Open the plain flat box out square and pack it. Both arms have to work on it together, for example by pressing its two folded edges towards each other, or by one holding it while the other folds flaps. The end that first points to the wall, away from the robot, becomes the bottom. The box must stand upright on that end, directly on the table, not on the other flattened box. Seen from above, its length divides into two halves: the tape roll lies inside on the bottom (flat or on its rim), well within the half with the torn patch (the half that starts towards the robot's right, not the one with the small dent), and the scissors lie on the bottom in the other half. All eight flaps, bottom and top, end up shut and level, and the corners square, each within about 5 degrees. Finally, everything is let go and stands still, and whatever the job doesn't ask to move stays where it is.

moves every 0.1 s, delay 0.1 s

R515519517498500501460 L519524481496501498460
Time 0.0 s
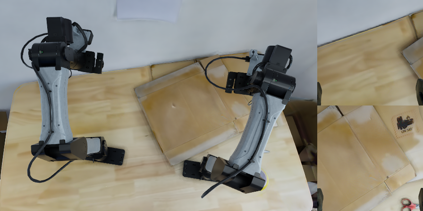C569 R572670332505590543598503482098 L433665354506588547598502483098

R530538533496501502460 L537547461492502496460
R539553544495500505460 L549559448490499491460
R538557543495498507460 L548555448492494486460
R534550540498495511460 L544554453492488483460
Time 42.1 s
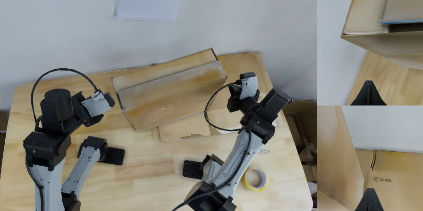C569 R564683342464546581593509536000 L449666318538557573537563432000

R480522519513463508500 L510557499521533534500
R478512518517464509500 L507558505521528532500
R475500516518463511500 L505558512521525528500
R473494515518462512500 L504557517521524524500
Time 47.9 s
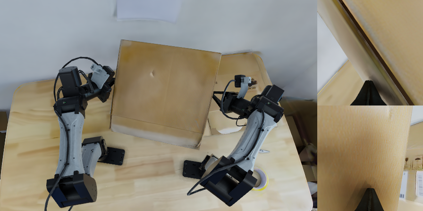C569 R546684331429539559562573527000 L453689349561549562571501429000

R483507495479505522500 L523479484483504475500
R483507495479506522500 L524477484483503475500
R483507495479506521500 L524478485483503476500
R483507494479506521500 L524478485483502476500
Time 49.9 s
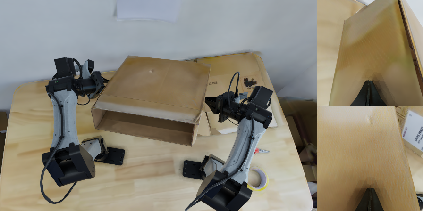C569 R539688327434548558497575434000 L449694346562566543562426526000

R477501492480506523500 L524472492483495475500
R477501491480506523500 L524472492483494475500
R477501491479506523500 L524472492483494476500
R478501491479506524500 L524473492482493476500
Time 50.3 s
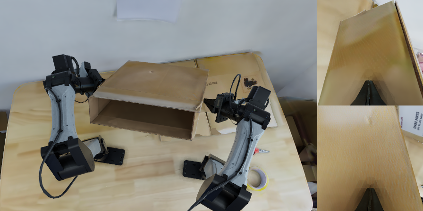C569 R537688326435550557479561424000 L448694347562568539549427548000

R478501491479506524500 L524474492482493477500
R478499491480506523500 L523475493482492477500
R477499491480506523500 L522476493481492477500
R477499491480506524500 L522476493481491478500
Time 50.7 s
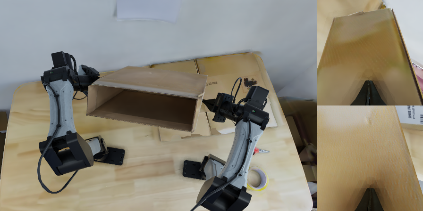C569 R536688326436552557464545418000 L448693346563569534533436569000

R477499491480506524500 L522476494481491478500
R477500492480506524500 L522476494481490479500
R477500491480506524500 L521478494481489479500
R477501491479506524500 L522479494481489480500
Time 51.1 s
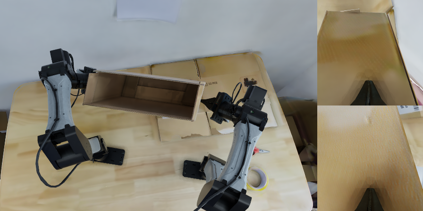C569 R534687326437553556449526418000 L447692347563571530517449584000

R477502491479506524500 L522480494480488480500
R478503491479506524500 L522481494480488480500
R477503491479506524500 L522482494480488480500
R477504491479506523500 L522482494480487480500
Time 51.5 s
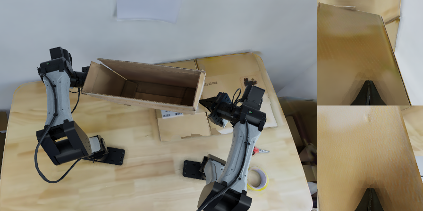C569 R534688326438556555436505423000 L446692347563573526500466594000

R479503489480502524500 L520483496479486481500
R478500490486499522500 L519482497485490483500
R479496494493496519500 L519482497491494485500
R479492496497495517500 L519482496496498487500
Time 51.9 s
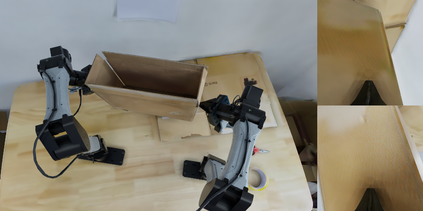C569 R534690325438559551431489428000 L447692347565572523487481597000

R479492496498495516500 L519482496498499488500
R479491496499495516500 L518483496498500489500
R479491496499495516500 L518483496499501489500
R479491496500494516500 L518483496499501489500
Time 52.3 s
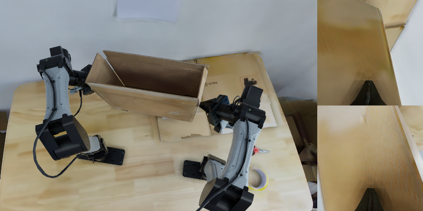C569 R534691325438559551431488429000 L447692347566572523485482597000

R479491496500494516500 L518483496499501490500
R479491496500494516500 L518483496499501490500
R479491496500494515500 L518483496499501490500
R479491496500494515500 L518484495499502490500
R479491496500494515500 L518484495500502490500
R479491496500494515500 L518484495500502490500
R481496487501493514500 L521485487500502490500
R483501479503492513500 L523487478500502490500
R483507481506490512500 L523494478500502490500
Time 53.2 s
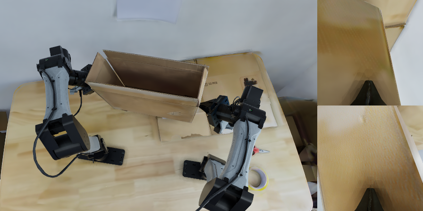C569 R534692322436560549431484430000 L447692346566571523484482597000

R482508489509489509500 L522500481499502490500
R480510494508490510500 L522505486499502490500
R480509496507492511500 L523507487498502489500
R479509495505493512500 L523506487498502489500
